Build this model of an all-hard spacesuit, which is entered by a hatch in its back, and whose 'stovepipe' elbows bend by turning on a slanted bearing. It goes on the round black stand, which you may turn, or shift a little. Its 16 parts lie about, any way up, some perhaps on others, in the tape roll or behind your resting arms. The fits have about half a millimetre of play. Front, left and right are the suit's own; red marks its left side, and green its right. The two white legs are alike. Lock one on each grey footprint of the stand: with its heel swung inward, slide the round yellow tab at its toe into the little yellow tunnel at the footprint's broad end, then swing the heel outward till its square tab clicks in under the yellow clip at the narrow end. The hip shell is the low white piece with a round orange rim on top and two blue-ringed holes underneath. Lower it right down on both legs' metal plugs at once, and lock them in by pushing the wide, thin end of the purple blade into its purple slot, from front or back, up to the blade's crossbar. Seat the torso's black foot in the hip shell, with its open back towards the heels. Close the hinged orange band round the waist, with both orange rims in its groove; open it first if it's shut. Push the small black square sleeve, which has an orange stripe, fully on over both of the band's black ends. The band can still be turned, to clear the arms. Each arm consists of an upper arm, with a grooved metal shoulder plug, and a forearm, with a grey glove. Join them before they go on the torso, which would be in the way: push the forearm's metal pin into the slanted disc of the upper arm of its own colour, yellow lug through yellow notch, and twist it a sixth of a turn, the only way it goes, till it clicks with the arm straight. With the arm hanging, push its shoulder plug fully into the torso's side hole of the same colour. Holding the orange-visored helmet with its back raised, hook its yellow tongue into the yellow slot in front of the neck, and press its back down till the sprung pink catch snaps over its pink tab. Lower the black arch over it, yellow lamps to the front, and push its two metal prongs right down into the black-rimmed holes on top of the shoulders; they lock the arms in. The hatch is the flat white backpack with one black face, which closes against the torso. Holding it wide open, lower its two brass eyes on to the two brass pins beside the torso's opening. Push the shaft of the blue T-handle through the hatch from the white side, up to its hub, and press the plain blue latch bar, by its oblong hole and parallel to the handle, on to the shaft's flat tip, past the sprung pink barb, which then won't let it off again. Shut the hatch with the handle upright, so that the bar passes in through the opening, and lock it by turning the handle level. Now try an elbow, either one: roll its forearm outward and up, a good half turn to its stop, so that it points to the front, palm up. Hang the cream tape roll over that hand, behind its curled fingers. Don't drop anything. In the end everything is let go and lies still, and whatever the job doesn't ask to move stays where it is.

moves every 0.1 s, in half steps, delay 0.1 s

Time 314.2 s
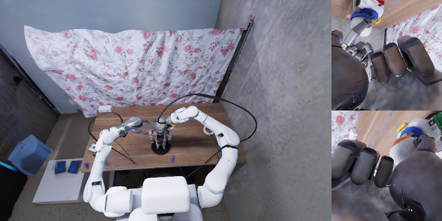C550 R489738407499585552600502498067e593692354 L467724394558581499521486597046e392747295

R500498504
R500494504
R500494504
R500494504
R500494504
R502496504
R502496504
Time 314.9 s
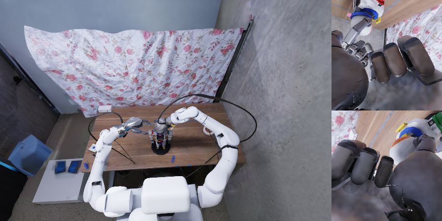C550 R489738407499585552600503498067e593693354 L467724394558581499521486597046e392747295

hold
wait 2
R500500506498500502490
R499502510494500502490
R501502512492498501490
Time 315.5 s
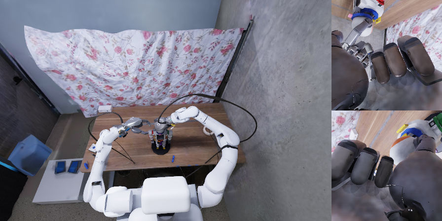C550 R489738409498586551600503498067e593693354 L467724394558581499521486597046e392747295

R499502510492498501490
R499504510
R497506508
R500506506
